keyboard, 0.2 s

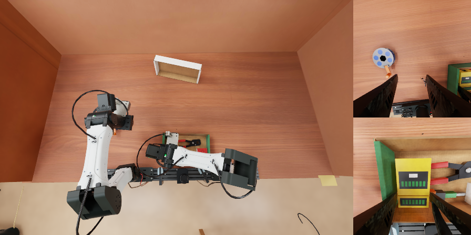R -28 832 79, 0 97 23, 100 2 -6, 64. L -246 733 205, 5 97 25, 99 -2 -13, 55. Camera 878, 0 95 30, 100 0 0

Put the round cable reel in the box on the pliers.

R> z8 L> a15 f6 w6 k3 q3 z10
